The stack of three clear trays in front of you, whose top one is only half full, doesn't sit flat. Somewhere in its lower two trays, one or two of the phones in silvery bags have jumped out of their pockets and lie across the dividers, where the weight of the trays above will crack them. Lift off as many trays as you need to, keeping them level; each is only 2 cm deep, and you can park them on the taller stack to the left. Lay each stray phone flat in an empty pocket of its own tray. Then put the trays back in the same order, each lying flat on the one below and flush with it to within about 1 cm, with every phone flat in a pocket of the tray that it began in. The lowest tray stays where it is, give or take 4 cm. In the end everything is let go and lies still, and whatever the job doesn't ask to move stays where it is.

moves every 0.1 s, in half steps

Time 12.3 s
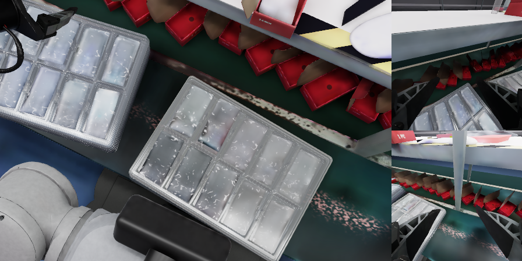C580 R606694242506558581600500492082e545697152 L436695352562557553566498425082e376679243

R492510502492494494500 L517508487500506508500
R486518504487488489500 L536516472501514518500
R473532509476476481500 L563530450502524531500
R466544511467468478500e529424453 L578542436502532539500
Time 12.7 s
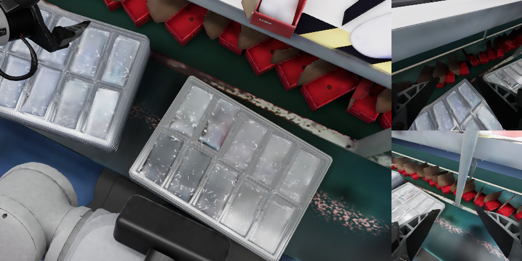C580 R604698242505565576600491501082e546694150 L442697347559564549560506420082e375677244

R456550514463464477500e539410452 L592552424501538543460e479434537
R453558508461462477500 L593556422502540545460e480428559
R452556513461462479500 L594562417497540544460
R450554515462462481500 L592564418497540542466
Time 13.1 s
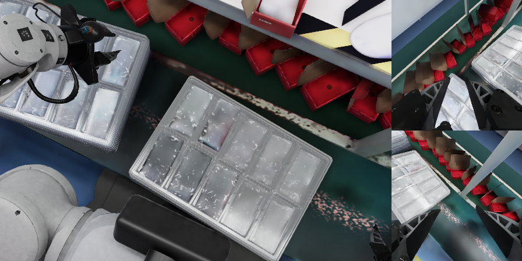C580 R594709246500584554592478534082e558677144 L462709331546582534530522407030e373663259

R446554516462460481500e577426511 L589564421496540538478
R444556515462460483500e585428525 L586564419495540536491
R441558513463460487500 L581566423495540536500
R440558516464460489500 L576574420493538537500
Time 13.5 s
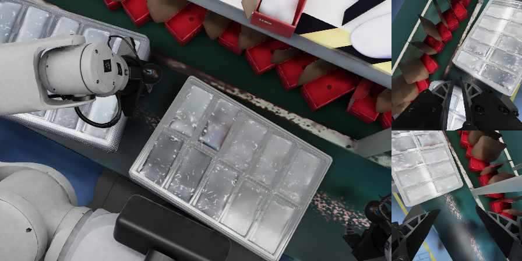C580 R585719249499594534578479559082e573666149 L478721317534591521503522402015e379649283

R437558519463462491500 L565568433497536534500
R435558519463462491500 L566574431494536533500
R444552515469466494500 L562580423489536530500e687450606
R452544513474472496500 L561580424489534528500e694468577
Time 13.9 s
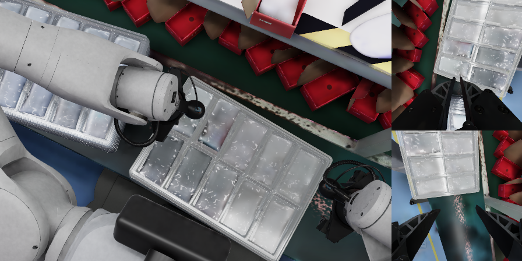C580 R572730253500600508556494582082e594654172 L493737302516598510474514404015e415634311

R465532509481482499500 L551580437493532527500
R477522506487488499500 L555582434492530523500
R490512501494496500500 L547576436489524520500e652518511
R498504499 L538568442490520515500e637510495
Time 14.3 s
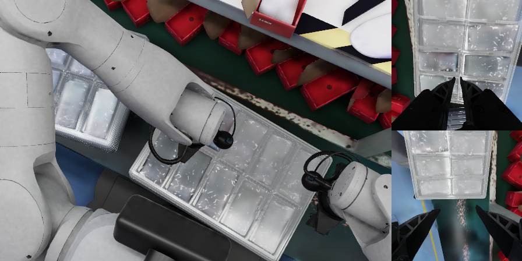C580 R568734255500600501550499586082e599650184 L503752290503600502456503410015e446635317

L526550464495516512500
L517540471496512509500
Re501490504 L509522485497506505500e547500490
Re501490504 L502510493e527490491
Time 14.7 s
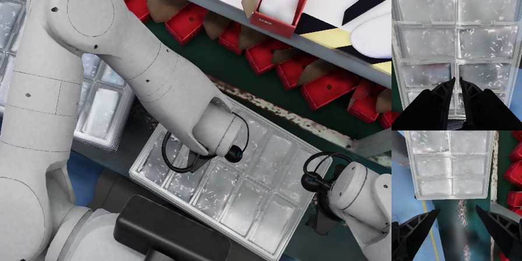C580 R568734254500600500551500586082e599649184 L507758285498600499450498413015e459637315

L499500504
hold
hold
hold
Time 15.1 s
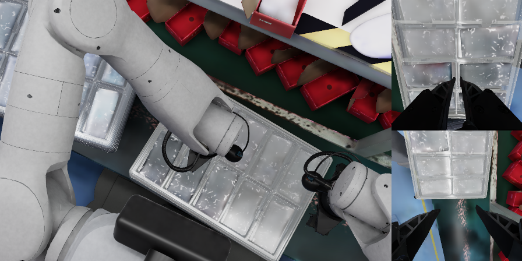C580 R568734254500600500551500586082e599649184 L507758285498600499450498413015e460636315

hold
hold
hold
hold
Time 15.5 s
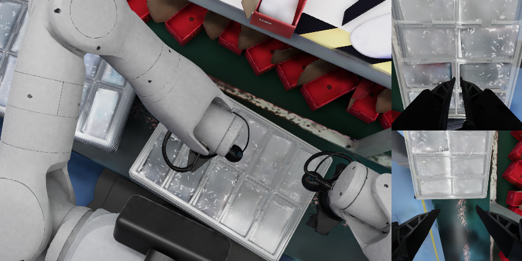C580 R568734254500600500551500586082e599649184 L507758285498600499450498413015e460636315

L501514498499502502500
L503526495
L500532494e540498487
L499532496e543490482
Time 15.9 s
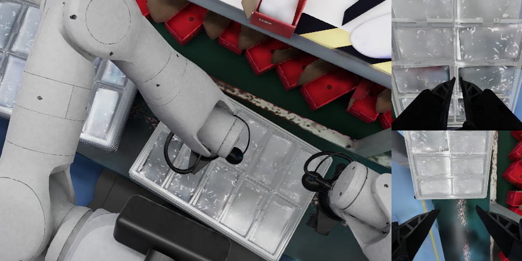C580 R568734254500600500551500586082e599649184 L507763284497600497450496414015e464637314

L497522505
L499514504
L499508498498502501485e518490491
L499504498498502501485e518488491
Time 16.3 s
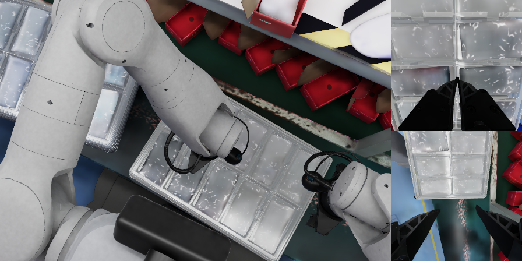C580 R568734254500600500551500586082e599649184 L507765284497600498449496414004e469636312

hold
hold
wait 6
L500476500501500498498
L502454499
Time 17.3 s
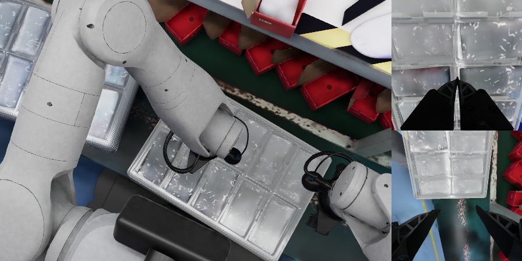C580 R568734254500600500551500586082e599649184 L506763284496600498448496414003e468632311

L492422508503498495498
L482400517504498493498e443408486
L444420538504496493498e414416490
L413448556505494495498
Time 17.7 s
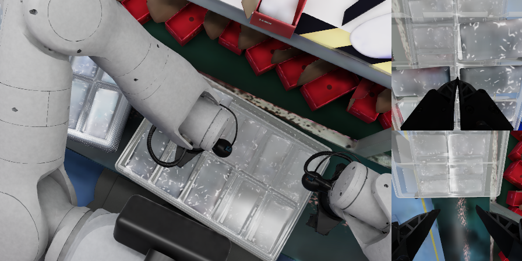C580 R568734254500600500551500586082e599649184 L498748288500600500449499414003e456619309

L384478564502492499498
L384490562499492498498
L381496565500490500498e379482487
L380496563502490499498e380486478
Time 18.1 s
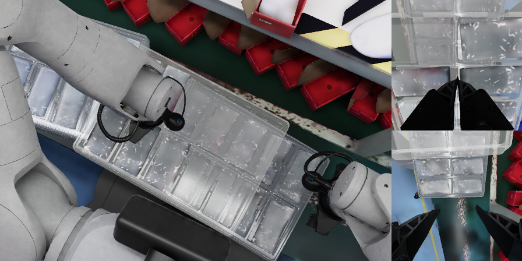C580 R568734254500600500551500586082e599649184 L473746301499600500453499412003e434612307

L382498562501488498498
L382498560499490498498
L381496565502490499498
L380496569504490499498
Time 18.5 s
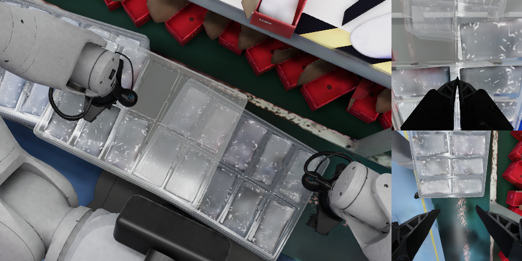C580 R568734254500600500551500586082e599649184 L449746312500600499458499409003e418609301

L379496567502490499498e434496464
L377498568502490499498e440502468
L381498567504490499498
L377498568502492501498
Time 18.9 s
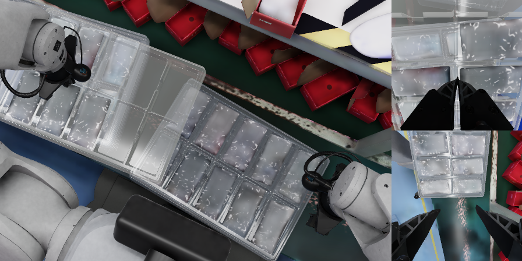C580 R568734254500600500551500586082e599649184 L425746324500600499463499407003e408609295

L377498566502492501498
L375500566502492501498e460526490
L387504559502492499498e459534494
L401508555502492499498
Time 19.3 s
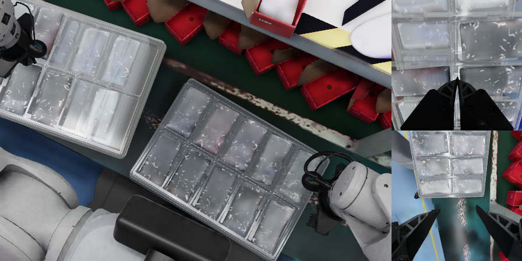C580 R568734254500600500551500586082e599649184 L402746337500600500468500405003e401613294

L431522537
L455534518
L486532504
L494522502
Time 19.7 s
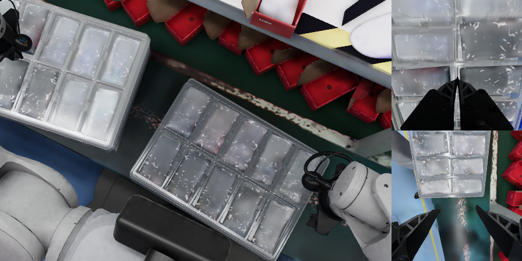C580 R568734254500600500551500586082e599649184 L394751340500600499469499405003e399619296

L501510502
L499504502
L501500504
L501500504
hold
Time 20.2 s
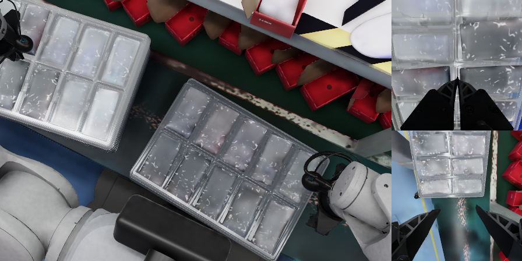C580 R568734254500600500551500586082e599649184 L394752340500600499469499405003e398620296

L501500504502500499514
L501500502502500499513
L500500500500500500510
hold
